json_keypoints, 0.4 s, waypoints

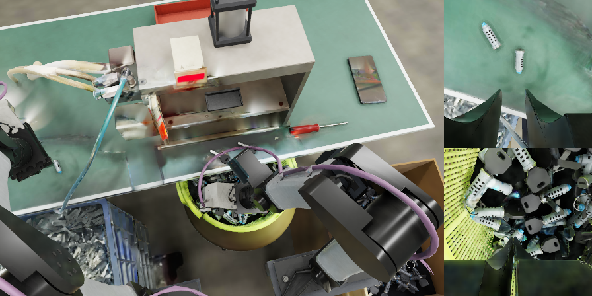R 194 -76 -72, 10 32 -94, 99 -13 6, 0. L 356 382 79, 42 17 -89, 34 -94 -2, 26. Camera 58 26 729, 36 -8 -93, -22 -98 0
{"right": {"points": [182.4, -114.2, 41.0, 184.3, -74.4, -72.6, 204.1, -77.0, -71.4]}, "left": {"points": [305.8, 361.5, 186.1, 363.5, 360.6, 78.4, 347.8, 403.3, 79.3]}}

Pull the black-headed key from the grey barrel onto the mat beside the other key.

{"right": {"points": [177.0, -113.7, 35.4, 178.2, -77.7, -79.5, 198.0, -80.3, -78.3]}, "left": {"points": [305.9, 361.4, 186.1, 363.6, 360.3, 78.4, 347.8, 403.4, 79.3]}}
